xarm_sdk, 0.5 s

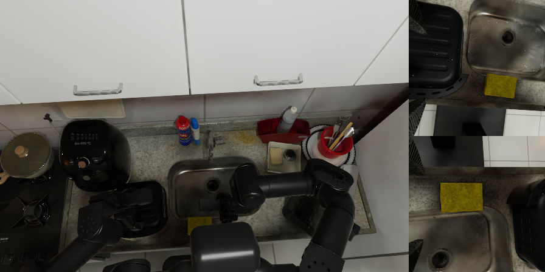R 251 -20 134, 3 29 -96, 100 -7 1, 91. L 270 263 217, 4 -29 -96, -99 -13 0, 90. Camera 40 38 1377, 42 -2 -91, -6 -100 0
right.set_servo_cartesian([251.4, -19.9, 133.6, 179.4, -16.8, 86.2])
right.set_gripper_position(815)
left.set_servo_cartesian([270.2, 262.8, 217.4, -179.7, -17.2, -82.5])
left.set_gripper_position(809)

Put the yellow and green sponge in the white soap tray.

right.set_servo_cartesian([244.0, 4.3, 115.6, 179.7, -14.0, 87.3])
right.set_gripper_position(809)
left.set_servo_cartesian([266.3, 292.7, 226.0, -180.1, -18.5, -79.2])
left.set_gripper_position(811)
